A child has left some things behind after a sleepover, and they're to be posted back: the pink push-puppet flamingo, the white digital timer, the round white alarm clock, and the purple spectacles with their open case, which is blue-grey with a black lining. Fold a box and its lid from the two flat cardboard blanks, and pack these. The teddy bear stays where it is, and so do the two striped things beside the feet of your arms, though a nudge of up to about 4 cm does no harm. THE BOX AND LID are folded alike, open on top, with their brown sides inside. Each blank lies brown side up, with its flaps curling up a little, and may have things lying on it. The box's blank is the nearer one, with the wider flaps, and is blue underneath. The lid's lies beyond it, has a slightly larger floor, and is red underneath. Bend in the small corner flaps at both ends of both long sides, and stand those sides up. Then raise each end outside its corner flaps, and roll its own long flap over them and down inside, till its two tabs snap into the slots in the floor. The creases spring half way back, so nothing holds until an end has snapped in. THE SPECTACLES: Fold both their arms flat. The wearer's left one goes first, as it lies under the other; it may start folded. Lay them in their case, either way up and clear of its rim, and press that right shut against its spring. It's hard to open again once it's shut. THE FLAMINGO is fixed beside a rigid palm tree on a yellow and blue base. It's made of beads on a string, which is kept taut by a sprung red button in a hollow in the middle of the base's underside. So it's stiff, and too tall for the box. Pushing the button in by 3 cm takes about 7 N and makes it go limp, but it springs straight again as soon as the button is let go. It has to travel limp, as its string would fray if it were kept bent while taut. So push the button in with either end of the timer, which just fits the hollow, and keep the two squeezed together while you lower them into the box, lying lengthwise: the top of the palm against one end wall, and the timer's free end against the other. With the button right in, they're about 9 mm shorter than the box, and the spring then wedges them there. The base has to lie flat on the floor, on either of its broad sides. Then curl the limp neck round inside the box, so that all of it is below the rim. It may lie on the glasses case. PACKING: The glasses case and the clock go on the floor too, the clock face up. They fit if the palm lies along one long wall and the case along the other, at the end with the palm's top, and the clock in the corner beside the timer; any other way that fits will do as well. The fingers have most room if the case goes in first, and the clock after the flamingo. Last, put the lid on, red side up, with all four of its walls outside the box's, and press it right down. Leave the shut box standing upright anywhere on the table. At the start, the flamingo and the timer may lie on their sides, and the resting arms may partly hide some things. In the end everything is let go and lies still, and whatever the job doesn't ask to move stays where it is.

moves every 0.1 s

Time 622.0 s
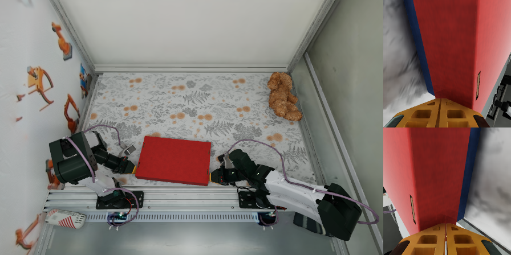C560 R516732315420560505560580495000 L435731325577561478557420481000

R495500505504499503500 L503506502499497499500
R496500505504499503500 L503505502498497499500
R496498506505500503500 L503504502499497499500
R496496506505500503500 L503503502499497499500
R496496506505500503500 L503503502499497499500
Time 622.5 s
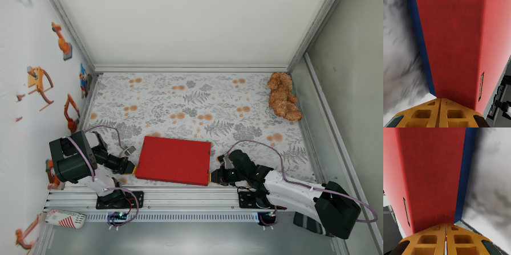C560 R516733315420560505560580495000 L435732325577560478557420481000

R496496507504500503500 L503503502499497499500
R496496507504500503500 L503503502499497499500
R496496506504500502500 L503502502499497499500
R496495506505500502500 L503502502499497499500
R496495506505500502500 L503502502499497499500
R503498505504500501500 L497502503499498500500
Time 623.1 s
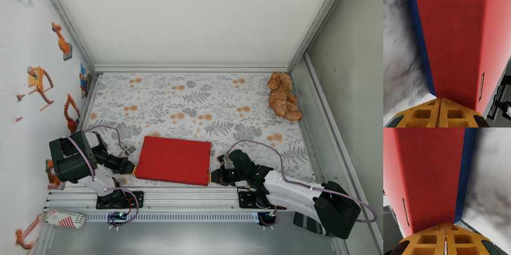C560 R516733315420560505559580495000 L435732325577560478557420482000

R510502504503500499500 L492503504500498501500
R516506502501500497500 L486503505
R521509499500501495500 L481502506503500503500
R527500500497503487517 L477488513505499510517
R531490501494504480517 L475474521508498517517
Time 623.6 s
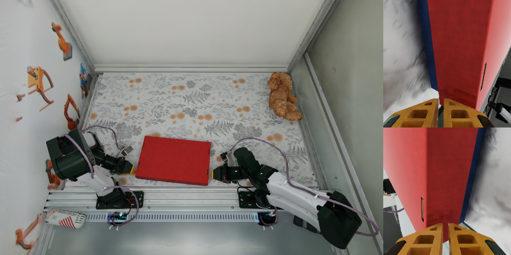C560 R518728318418557509557582499010 L432731326578560480557420484010

R533477505493506475528 L475461525509495521529
R536473507493507472517 L476455524506492523517
R541480504491508469526 L478454520502490522525
R545485501489509466518 L478455519501490522517
R540501494488507471509 L483470514500492517509
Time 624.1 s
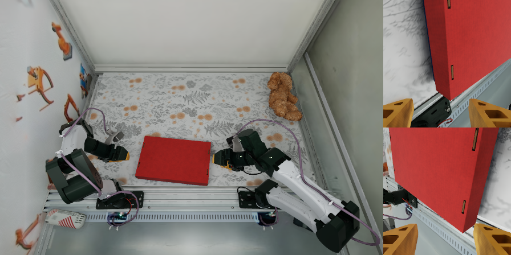C560 R523707326429569516569572497049 L425714335564577493575436482049

R535514489489505476500 L487484509500494512500
R531523485489504481500 L491496505500496508500
R526520487491503484500 L490498506502497508500
R522516490493503487500 L490499508503498508500
R520514492494503488500 L490499509504498508500
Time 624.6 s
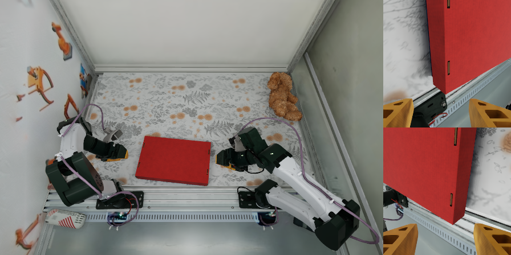C560 R526709325435575514575566492049 L425711334562578491577437487050

R519513493494503489500 L490499510505498508500
R519513493494503489500 L490499510505499508500
R519513493494503489500 L490499510505499508500
R518513492494503489500 L490499510505499508500
R518513492494503489500 L490499510505499508500
R518513492494503489500 L490499510505499508500
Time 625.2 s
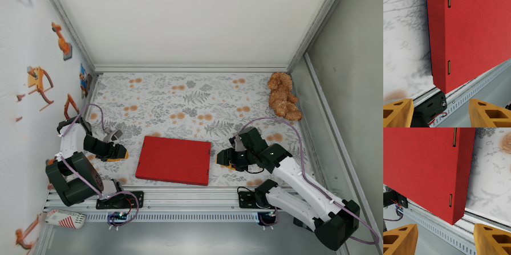C560 R527709325436575514575566492049 L425711334562578491577437487050

R518513492494503489500 L490499510505499508500
R518513492494503489500 L491498511506499507500
R517512492494502490500 L492498510506499505500
R514509492495501492500 L494500508505499504500
R510506492495501494500 L495501507504499503500
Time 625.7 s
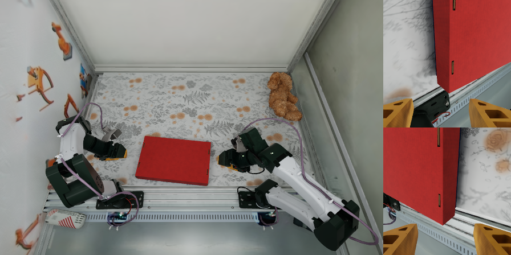C560 R530711325441579514579561489049 L424711335559581492580441487050

R507504493496500495500 L496501507504499502500
R506503493496500496500 L496501508504500502500
R505503493496500497500 L496501508504500502500
R505503493496500497500 L496501508504500502500
R505503493496500497500 L496501508504500502500
R505503493496500497500 L496501508504500502500
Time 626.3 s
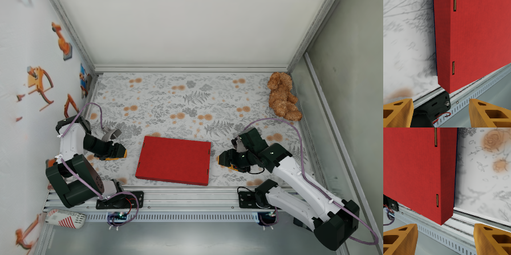C560 R530711325441580514579560489049 L423711335558581493580442486050

R505503493496500497500 L496501507503500502500
R505503493496500497500 L497502504
R504502494497500497500 L499501502
R503501496
R502501497
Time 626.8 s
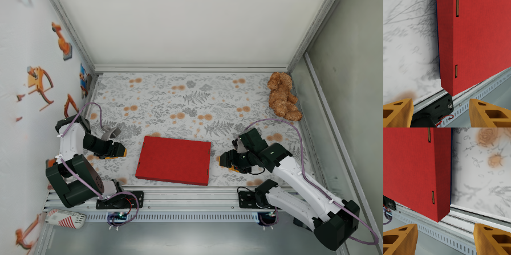C560 R531712323443581512580558487049 L423711337557582495581443485050

R501501498
hold
hold
hold
hold
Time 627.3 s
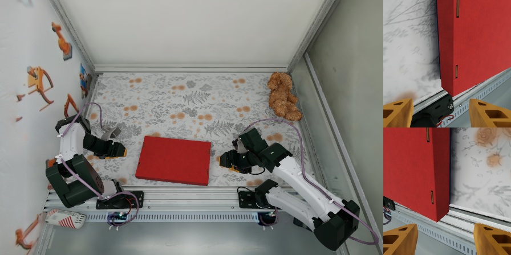C560 R531712323444582512581558487049 L423711337557582495581443485050

hold
hold
hold
hold
hold
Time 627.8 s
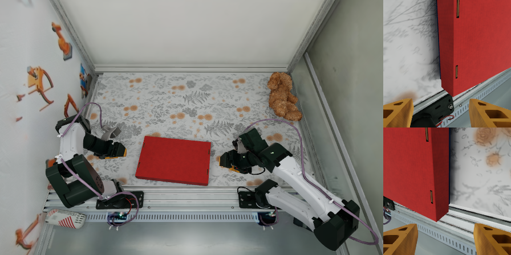C560 R532712323444582512581557487049 L423711337557582495581443485050

hold
hold
hold
hold
hold
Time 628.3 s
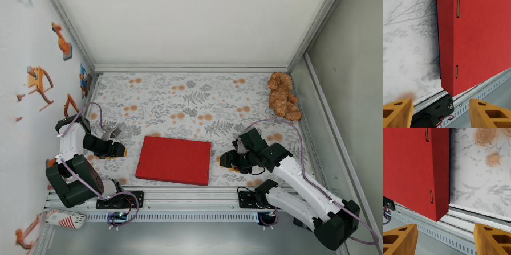C560 R532712323444582512581557487049 L423711337557582495581443485050

done
